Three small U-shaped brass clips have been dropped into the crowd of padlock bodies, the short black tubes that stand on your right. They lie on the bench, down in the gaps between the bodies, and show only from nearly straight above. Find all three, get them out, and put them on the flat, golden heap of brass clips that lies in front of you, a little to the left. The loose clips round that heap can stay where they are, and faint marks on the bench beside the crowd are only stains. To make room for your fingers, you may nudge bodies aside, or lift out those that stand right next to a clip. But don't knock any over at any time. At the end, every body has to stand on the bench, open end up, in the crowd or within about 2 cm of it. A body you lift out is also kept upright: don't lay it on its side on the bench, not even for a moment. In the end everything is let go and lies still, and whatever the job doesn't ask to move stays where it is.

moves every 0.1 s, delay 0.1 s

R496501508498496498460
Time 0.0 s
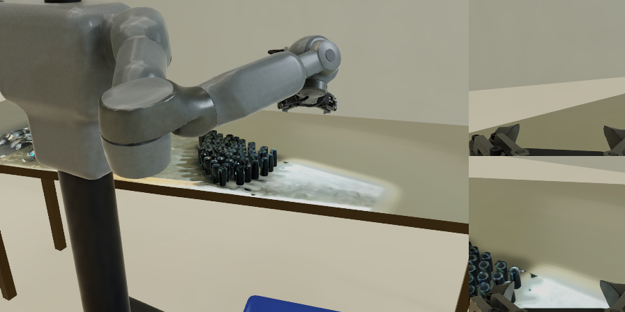C524 R539584508511558581599496489090e465552387 L377586631564526572575503434089e294592502

R492502517497492496460
R484504531493482490460e540469504
R479506540489474486460e557461510
R477510541486468484460
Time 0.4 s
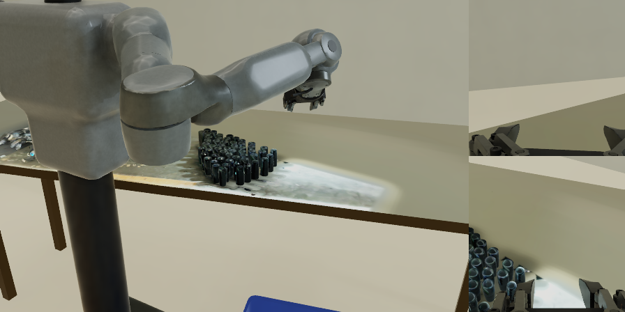C524 R536585515504562578599485506042e474547388 L377586631564526572575503434089e294592502

R478507540486465483471
R482506537486466482487
R483505537486465482500
R482504536486465483500
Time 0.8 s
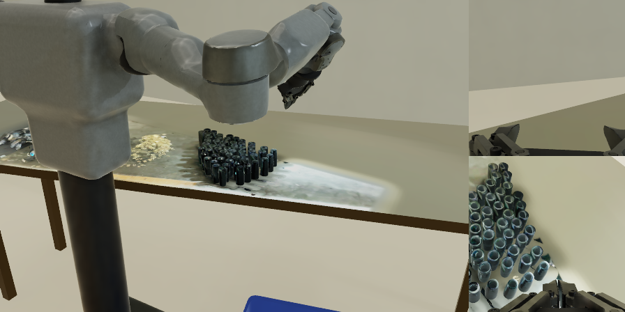C524 R529588528489578562578469554004e501538400 L377586631564526572575503434089e294592502

R483503538487465483500
R482503539487465483500
R481504539487465483500
R478504543488465483500
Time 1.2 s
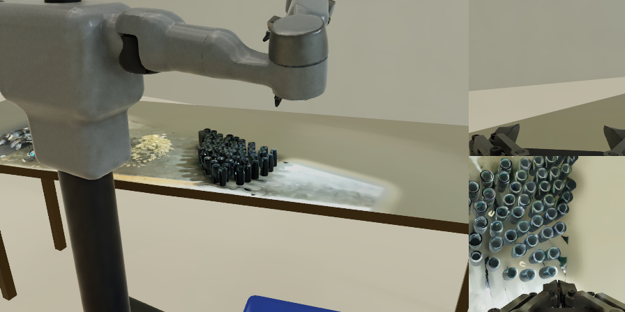C524 R525590540486592537535469589003e524535424 L377586631564526572575503434089e294592502

R477504545488465483500
R478502543490471485500
R486498540490474484500e513449573
R489496532494482489500
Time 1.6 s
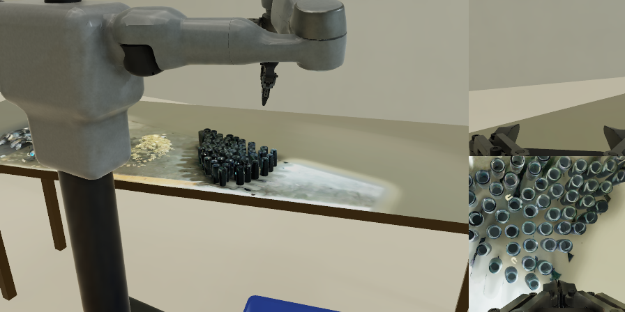C524 R518593555494598518489482598003e536530452 L377586631564526572575503434089e294592502

R492498522497491494500
R496500510498496497500
R498500504e499490506
Re499493500
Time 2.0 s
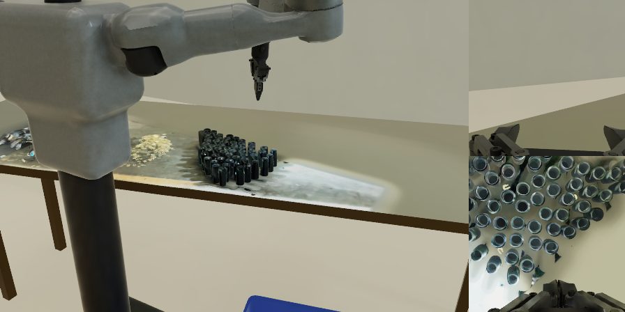C524 R515592562500599513475487596003e537521466 L377586631564526572575503434089e294592502

hold
hold
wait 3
R504508498500498500500
R507515496499497500500
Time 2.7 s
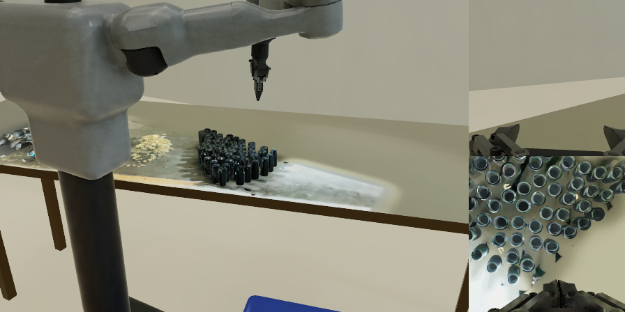C524 R515593562500599513474487596003e537519466 L377586631564526572575503434089e294592502

R513529491497491500500
R517538490495485499500e499496500
R519544487494482499500e499494505
R521542487493479497500
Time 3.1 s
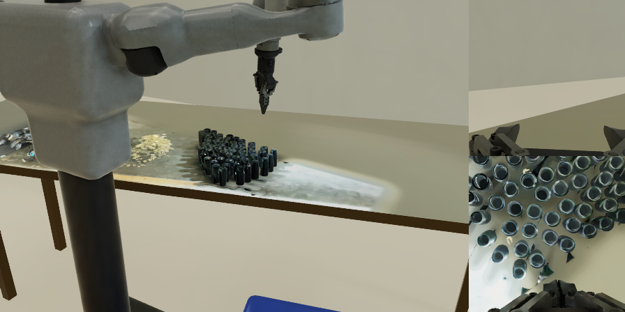C524 R520604560499600509458491590003e537520466 L377586631564526572575503434089e294592502

R518536489494483498500
R513533490496488499500
R509524493498494500500
R506518493498497500500e499493505
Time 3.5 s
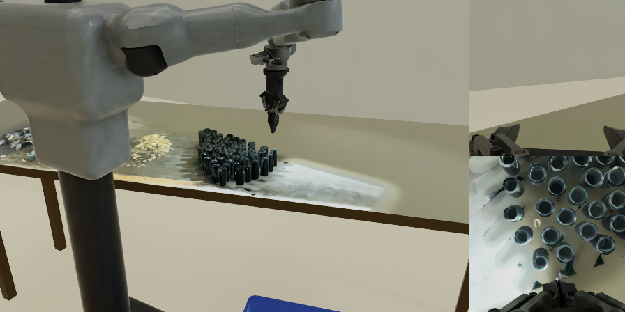C524 R527617557501600503438498579003e537520469 L377586631564526572575503434089e294592502

R504509497e498490504
R503501499
R501498501
hold
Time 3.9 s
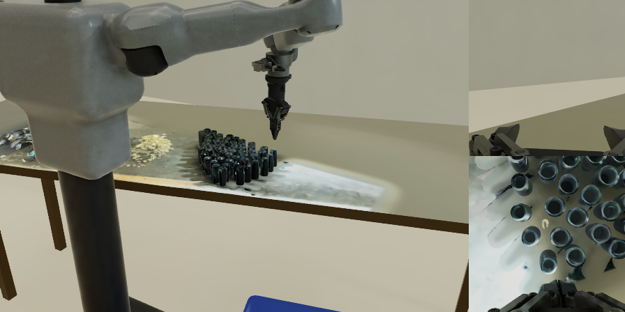C524 R529621556501600502437499578003e537519470 L377586631564526572575503434089e294592502

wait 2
R493503493500499500500
R487506486500498500500
R479509478500495501500
R476510475500493501500
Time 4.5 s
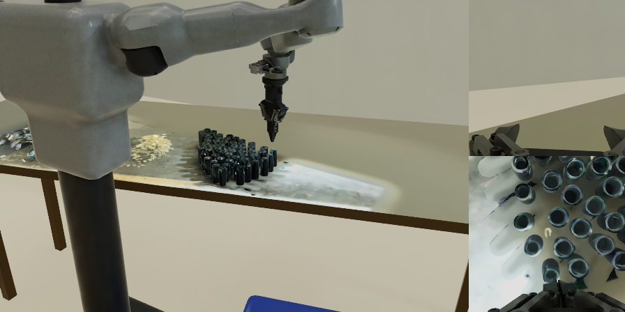C524 R526622552501600502435500576003e537519467 L377586631564526572575503434089e294592502

R479508478500495501500e498500484
R483506483e498497489
R493502492
R497500497
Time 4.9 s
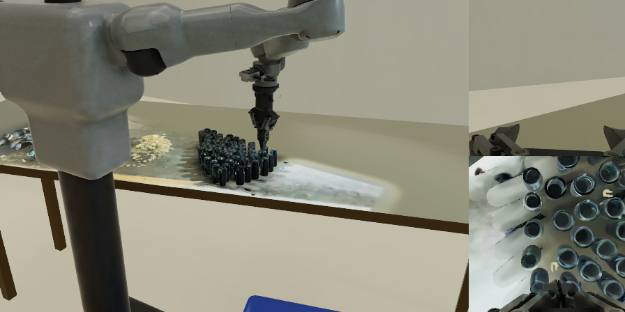C524 R519625545500600502431499572003e537520462 L377586631564526572575503434089e294592502

hold
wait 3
R499504500500499499500
R500507500
R498511499
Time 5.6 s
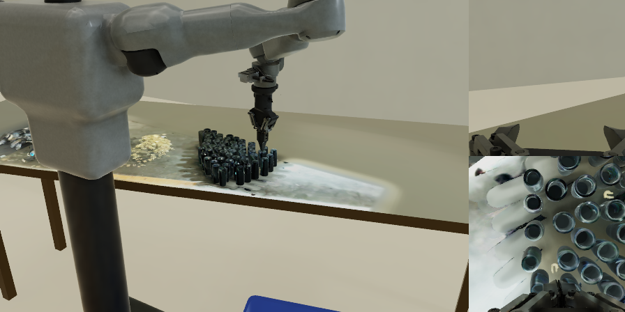C524 R519626545501600502430499572003e537520461 L377586631564526572575503434089e294592502

R499514499
R499516499
R500517499
R500517499499500500513
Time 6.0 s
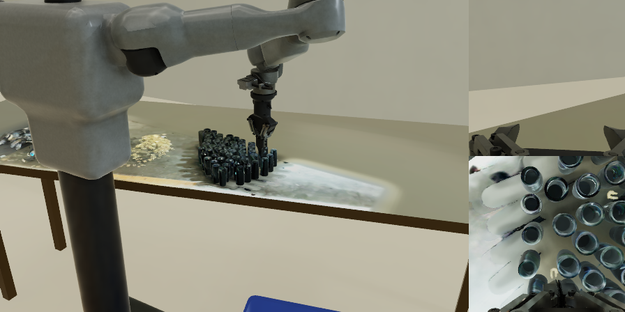C524 R518631545501600502430499572003e537521463 L377586631564526572575503434089e294592502

R500518498499500500513
R500516499499500500510
R500513498
R500510499
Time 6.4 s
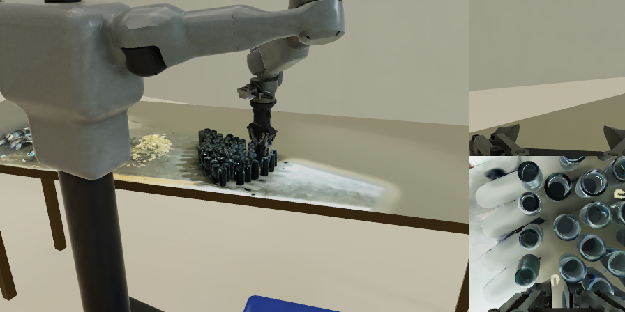C524 R518637545501600502430500572016e537522465 L377586631564526572575503434089e294592502

R500509499
R500508500
R500507500
R500506499
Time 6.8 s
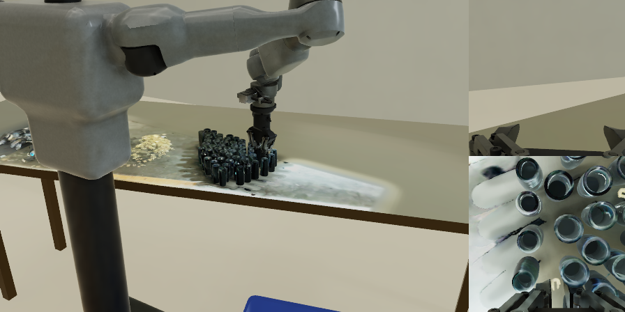C524 R518640544501600502430500572016e538522467 L377586631564526572575503434089e294592502

R500506499
R500504499
R500503499
R500503499
R500503499
R500503499
R500503499
R500503499
R500503499
R500503499
R500503499
R500503499
R500503499
R500503499
R500503499500500501483
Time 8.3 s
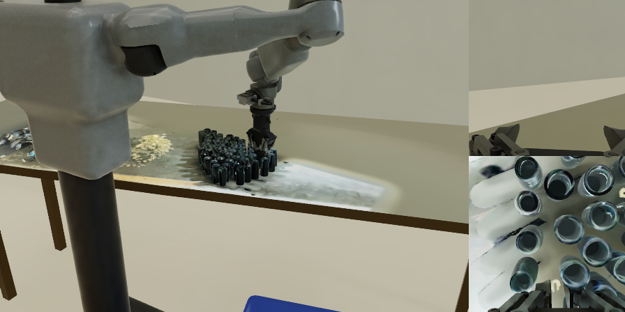C524 R518641545501600502430500571016e538523467 L377586631564526572575503434089e294592502

R500503499500500501483
R500502498500501500491
R500502498500501500492
R501500499500500500492
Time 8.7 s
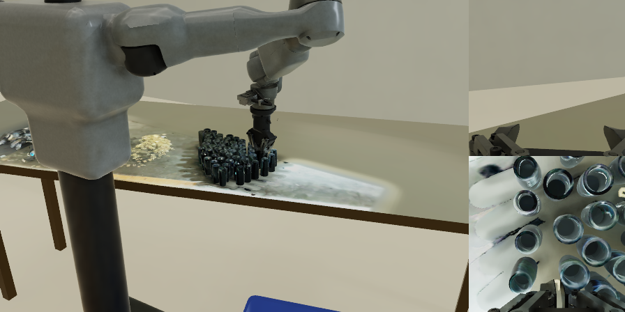C524 R518641545501600502430499572008e538523467 L377586631564526572575503434089e294592502

R501498499499500500492
R501498499
hold
hold
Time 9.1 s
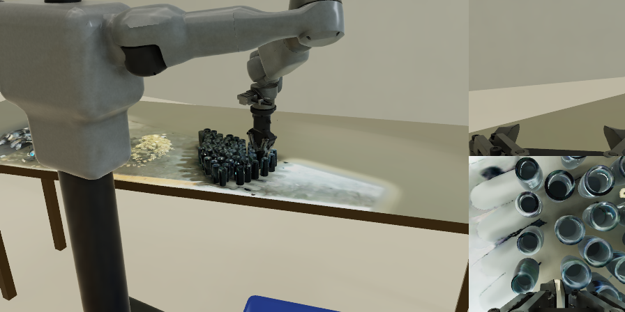C524 R518641544501600501431500572008e538523467 L377586631564526572575503434089e294592502

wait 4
R500490500
R500481500
R500473502
R500471502
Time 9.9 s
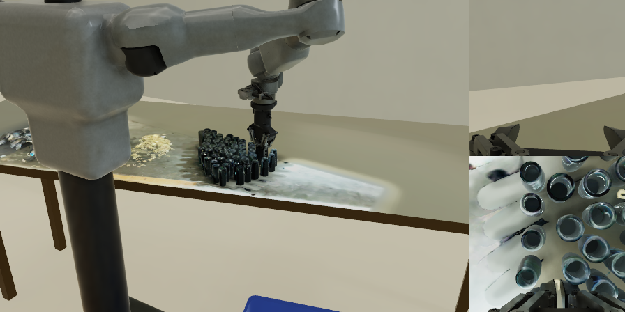C524 R518636544501600500430500572008e537522465 L377586631564526572575503434089e294592502

R499469503
R499469503
R488473513
R477477523
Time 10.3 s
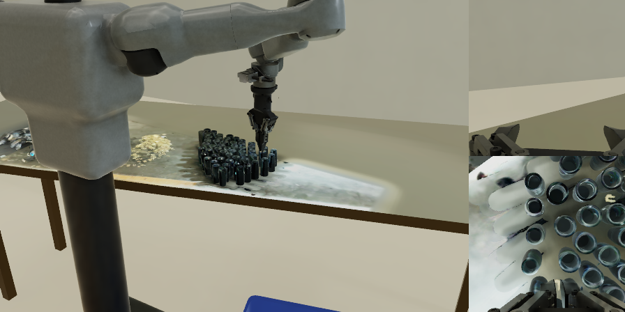C524 R518624545501600501431500572008e537519464 L377586631564526572575503434089e294592502

R459486530502500501492
R448494534502502501492e494475550
R437501533502504503492e491478555
R435502532502505503492
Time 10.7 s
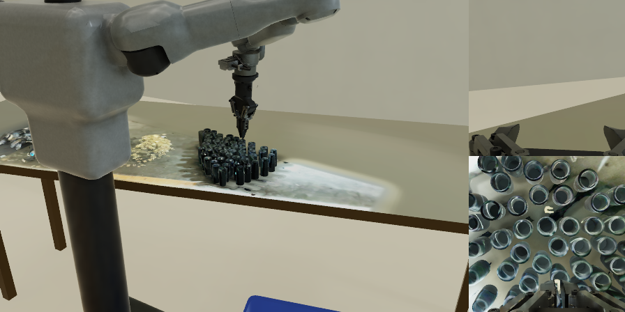C524 R501619557498600504435496576008e535512477 L377586631564526572575503434089e294592502

R433503531503507504492
R431503532503508505492
R431503533503509506492
R433503535504510506492
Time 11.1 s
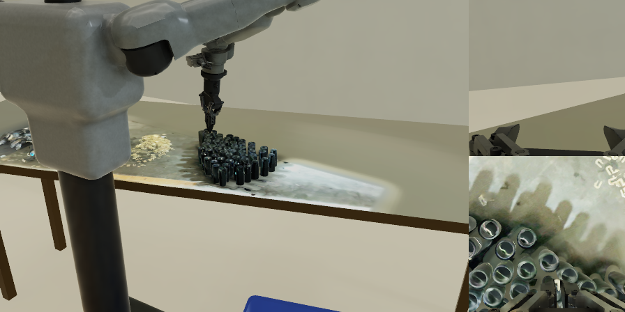C524 R475620570493599510447488584008e530509497 L377586631564526572575503434089e294592502

R435504537504509506492
R435504538504508505492
R439505540503508504492
R440506540502506504492e471519550
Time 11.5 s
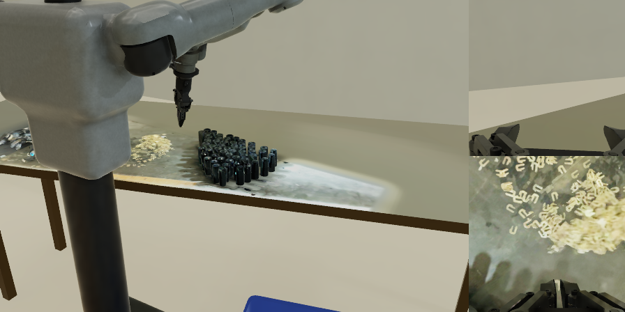C524 R450621585487598517462479590008e522513517 L377586631564526572575503434089e294592502

R450516537502504504492
R457525533502503503492
R473534520
R482538511
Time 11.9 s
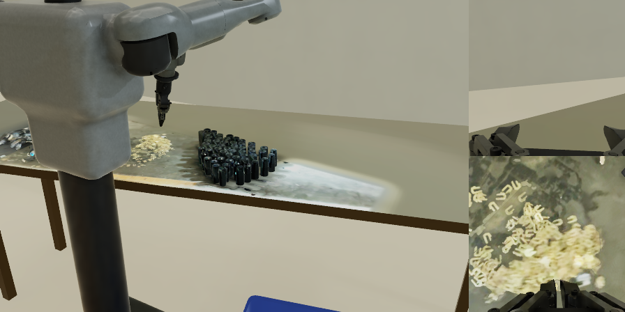C524 R432627600485596521469475592008e512520532 L377586631564526572575503434089e294592502

R493533503e489514513
R497525499e493509507
R500512499
R500505499
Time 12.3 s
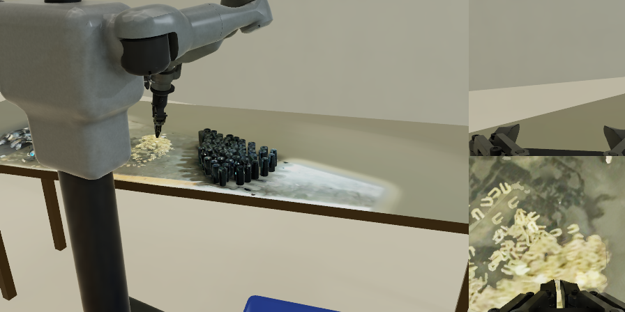C524 R429638602484597521470475592008e508526537 L377586631564526572575503434089e294592502

hold
hold
R500500500500500500514
R500499500500500500508
R501489499500500500506
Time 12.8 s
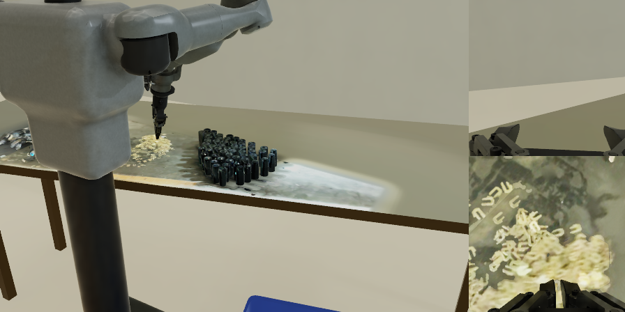C524 R429639601484597521469475592013e508526537 L377586631564526572575503434089e294592502

R503479499
R511464494500500500490
R519455489500500500490
R535462478500498499494
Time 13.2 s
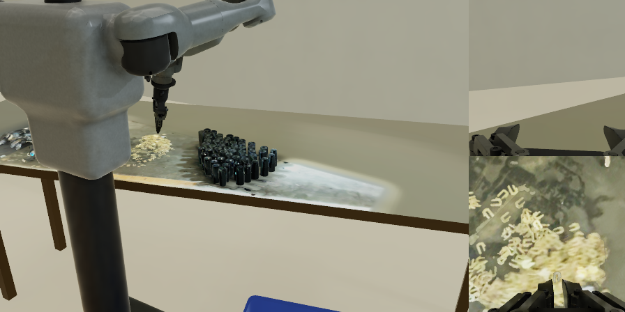C524 R432630599485597520469476592009e510521534 L377586631564526572575503434089e294592502

R548474469499497497500e527468458
R559489461496496495500e527474455
R562495460496495495500
R562499459495494495500
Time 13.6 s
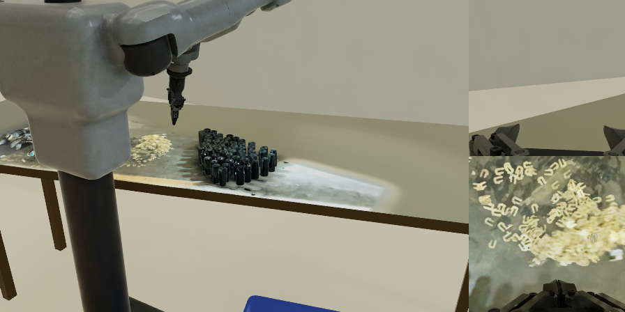C524 R450621586488598516461481590003e520510519 L377586631564526572575503434089e294592502

R562500457495494494500
R561499459495494494500
R560499458495494494500
R557499461496495495500
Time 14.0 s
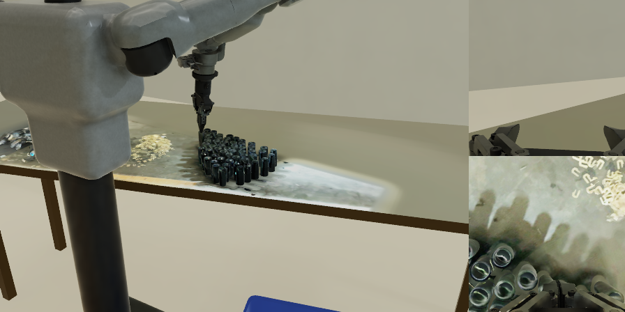C524 R474621570495600507450491586003e528507501 L377586631564526572575503434089e294592502

R553500462496496496500
R544500468498498497500
R536499474499499498500
R525499481
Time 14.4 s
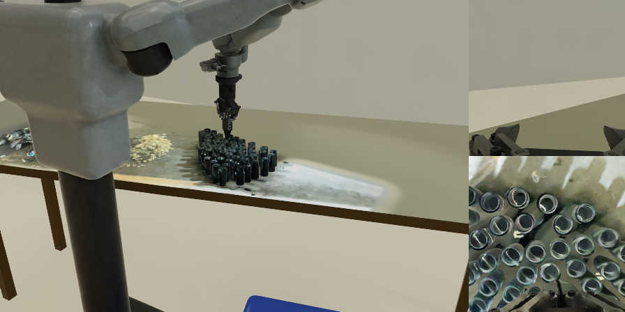C524 R494622557501600502444498583003e533507485 L377586631564526572575503434089e294592502

R518499487499500500500
R508499492
R503499497
hold
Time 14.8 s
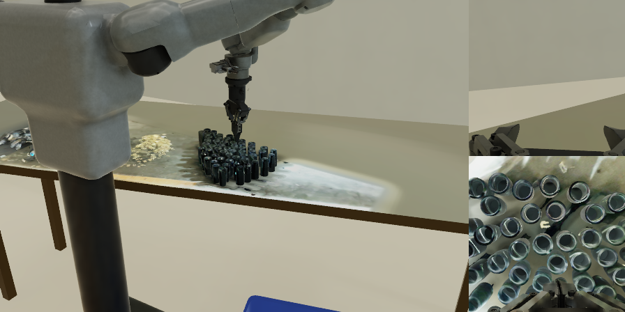C524 R500622552501600501444499583003e534508478 L377586631564526572575503434089e294592502

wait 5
R493502494
R487505488500499500500
R479507481500497500500
R475508478500496500500
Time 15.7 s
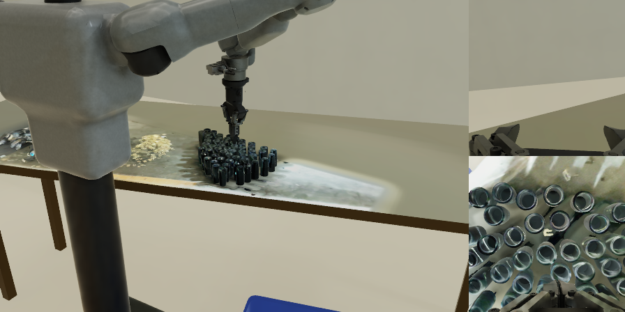C524 R497623549501600501443500582003e534509477 L377586631564526572575503434089e294592502

R477507481
R483506485
R491503492
R496502497
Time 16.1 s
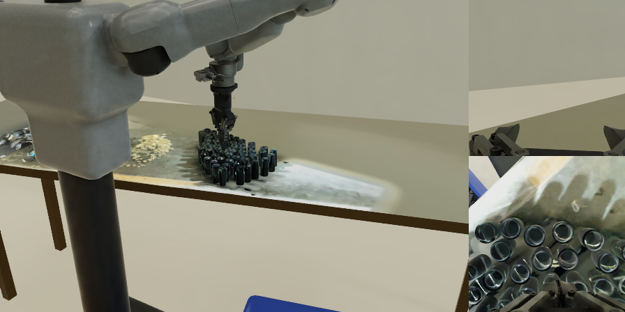C524 R490625542502600501440500580003e535509476 L377586631564526572575503434089e294592502

hold
hold
R499504500
R499507501
R499511500
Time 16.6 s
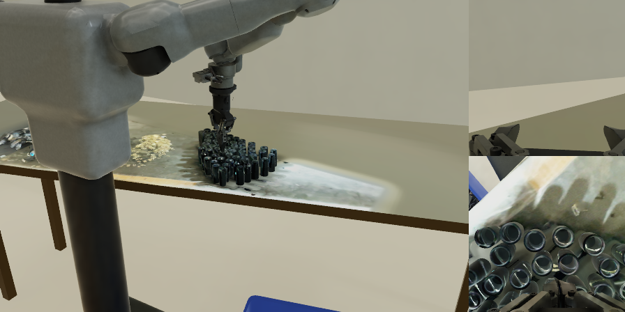C524 R489626542501600502440499580003e535510476 L377586631564526572575503434089e294592502

R500514500
R500516499
R500517499
R500517499500500500516
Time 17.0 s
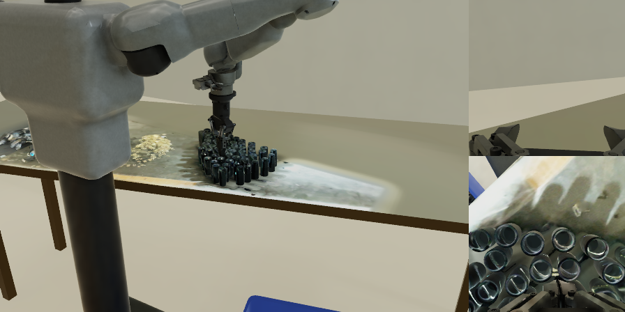C524 R489631542501600502440499580003e535511478 L377586631564526572575503434089e294592502

R500517499500500500516
R500515499499500500512
R500513499
R501511499
